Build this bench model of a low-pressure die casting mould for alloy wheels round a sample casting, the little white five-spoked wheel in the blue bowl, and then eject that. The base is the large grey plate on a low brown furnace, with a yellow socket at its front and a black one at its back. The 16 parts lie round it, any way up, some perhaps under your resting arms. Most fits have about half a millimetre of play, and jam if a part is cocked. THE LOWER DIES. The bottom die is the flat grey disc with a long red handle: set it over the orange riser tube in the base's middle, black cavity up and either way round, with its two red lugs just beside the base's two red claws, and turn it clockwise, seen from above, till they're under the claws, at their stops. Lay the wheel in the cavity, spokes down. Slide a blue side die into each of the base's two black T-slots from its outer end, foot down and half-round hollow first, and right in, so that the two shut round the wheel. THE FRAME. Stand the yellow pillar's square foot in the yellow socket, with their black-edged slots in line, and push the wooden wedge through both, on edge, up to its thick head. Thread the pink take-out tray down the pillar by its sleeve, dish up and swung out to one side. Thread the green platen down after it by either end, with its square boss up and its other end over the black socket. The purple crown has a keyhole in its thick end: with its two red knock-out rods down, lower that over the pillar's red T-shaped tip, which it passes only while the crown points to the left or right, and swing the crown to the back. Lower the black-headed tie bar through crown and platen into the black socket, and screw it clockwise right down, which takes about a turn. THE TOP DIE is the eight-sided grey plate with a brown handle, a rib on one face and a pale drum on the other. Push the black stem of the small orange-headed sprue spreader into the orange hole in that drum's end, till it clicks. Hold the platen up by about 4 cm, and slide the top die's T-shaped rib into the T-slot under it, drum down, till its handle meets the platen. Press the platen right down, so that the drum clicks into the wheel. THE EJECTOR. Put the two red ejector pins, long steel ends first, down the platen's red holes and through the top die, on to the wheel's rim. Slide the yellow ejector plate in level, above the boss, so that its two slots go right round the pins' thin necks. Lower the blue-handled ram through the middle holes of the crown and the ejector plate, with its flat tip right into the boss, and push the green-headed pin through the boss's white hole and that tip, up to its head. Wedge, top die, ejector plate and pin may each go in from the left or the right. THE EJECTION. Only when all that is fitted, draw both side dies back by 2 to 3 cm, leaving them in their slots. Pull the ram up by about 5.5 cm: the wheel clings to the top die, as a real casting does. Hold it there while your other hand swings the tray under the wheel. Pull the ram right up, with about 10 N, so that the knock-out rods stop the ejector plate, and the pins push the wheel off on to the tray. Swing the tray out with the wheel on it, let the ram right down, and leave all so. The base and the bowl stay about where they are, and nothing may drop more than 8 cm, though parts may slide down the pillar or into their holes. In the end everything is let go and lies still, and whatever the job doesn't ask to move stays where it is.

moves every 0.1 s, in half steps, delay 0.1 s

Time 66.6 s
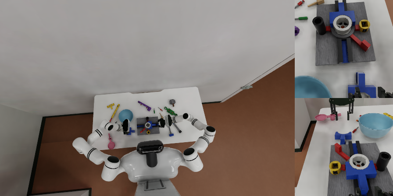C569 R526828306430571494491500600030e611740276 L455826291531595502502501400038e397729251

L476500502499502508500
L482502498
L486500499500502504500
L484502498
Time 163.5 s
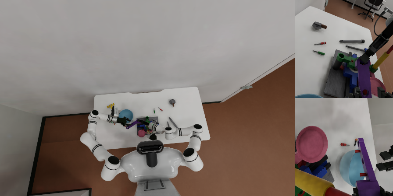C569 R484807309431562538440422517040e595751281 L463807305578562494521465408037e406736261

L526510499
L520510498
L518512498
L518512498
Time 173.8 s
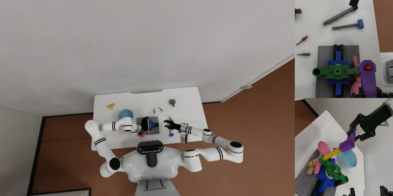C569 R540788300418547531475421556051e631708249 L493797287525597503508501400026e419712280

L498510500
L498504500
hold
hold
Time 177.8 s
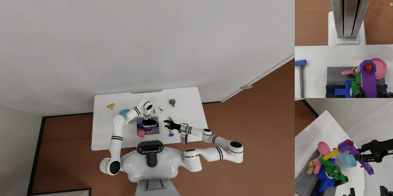C569 R540788300418547531475421556051e631708249 L503798299502597475400500491026e459716289

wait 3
L500500500500500500514
L500500500500500500513
L500500500500500500511
hold
hold
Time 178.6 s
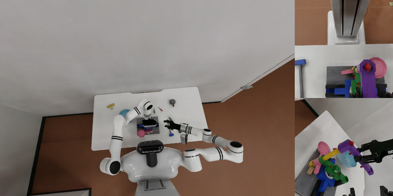C569 R540788300418547531475421556051e631707249 L503798299502597475400499491037e460716289

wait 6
R506506501505498494500 L500486504
R512512499507494489500 L499474506
R520518498514490481500 L501460512
R526524497518488476500 L501454514
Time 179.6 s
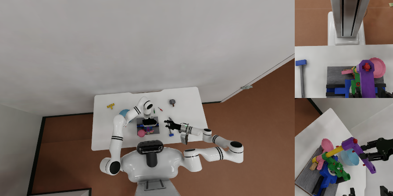C569 R542790300420551531469420552051e631706249 L503794300502597475400500492037e460714289

R530526497519486472500 L501458512
R532526497519484472500 L499466508
R532526497519484472500 L500482504
R530528497517484472500 L500494502
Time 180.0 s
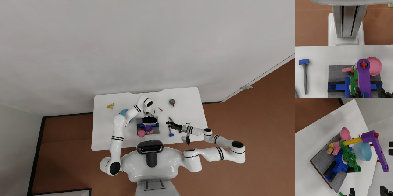C569 R548795300427562530449422536051e630702249 L503787302502597475400500491037e462710289

R530528497517482474500
R530526499517480474500
R532526497515480471500
R530524499515478471500
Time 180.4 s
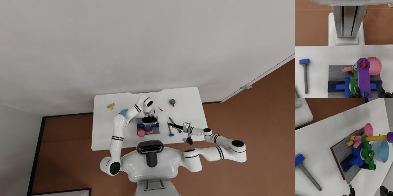C569 R555801299437572529430431520051e629699251 L503787302502597475400500491037e462709289

R530524499515476473495
R528522501515476473495
R528524501515476473500
R528522503513476473500
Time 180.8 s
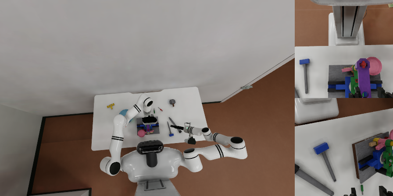C569 R563808297449582527415448499047e627695256 L503787302502597475400500491037e462709289

R528522503511476475500
R525520507512474475500
R528522505511472475500
R522522504511472475500
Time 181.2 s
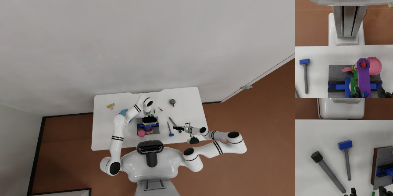C569 R569813296460588524409463483047e624692262 L503787302502597475400500491037e462709289

R522522506511472475500
R518520504508470477500
R518520506506470478500
R514518505504474480500
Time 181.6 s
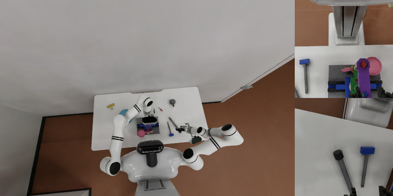C569 R577819296474594522409484461047e617690273 L503787302502597475400500491037e462709289

R510514505501482486500e464498543
R506512505501486490495
R508512503503484490495
R506510503503486490500
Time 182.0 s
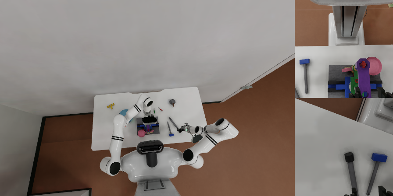C569 R580822296481596520413493451043e611690280 L503787302502597475400500491037e462709289

R506510501501488492500
R500506500501492494500
R506508499501492494500
R504508498499490492500
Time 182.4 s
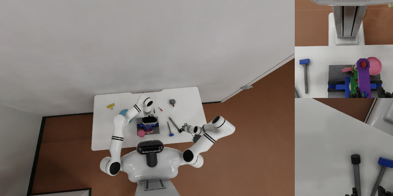C569 R582823296484597520416498446043e607691284 L503787302502597475400500491037e462709289

R504508498499492494500e478502520
R498502504
hold
hold
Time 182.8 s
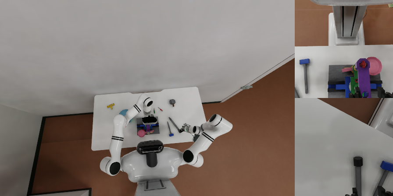C569 R583824296486597519418500442043e605691286 L503787302502597475400500491037e462709289

hold
R502518496
R507536491
R510554479
R512562475
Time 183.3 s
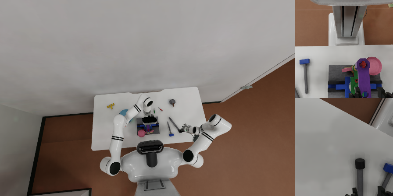C569 R584830295487597520418500442043e606698287 L503787302502597475400500491037e462709289

R511564473
R509560475
R504538482
R501532488
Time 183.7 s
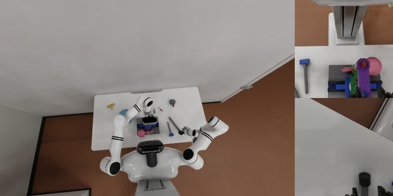C569 R587841291487597519418500442043e609709287 L503787302502597475400500491037e462709289

R500534496
R499528492e491530505
R494522495e489526509
R492520501
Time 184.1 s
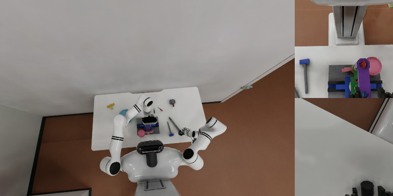C569 R587846290487597519418500443043e609714287 L503787302502597475400500491037e462709289

R494518503
R496514498
R496512498
R494514499
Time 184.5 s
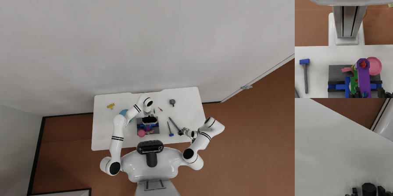C569 R587849291487597519418500442043e608717288 L503787302502597475400500491037e462709289

R494516499
R494512499
R496508498500500500492
R496504498500500500492
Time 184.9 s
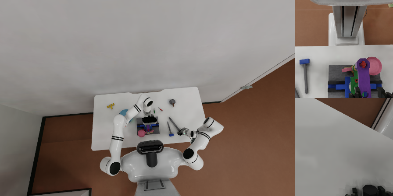C569 R586851292487597519419500442041e607719288 L503787302502597475400500491037e462709289

R498502498500500500488
R500502498500500500491
R500502498500500500495
hold
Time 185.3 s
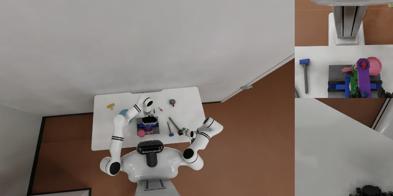C569 R586852291487597519419500442028e607719288 L503787302502597475400500491037e462709289

hold
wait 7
R498500500500500500472
R498500500500500500472
R500500500500500500475
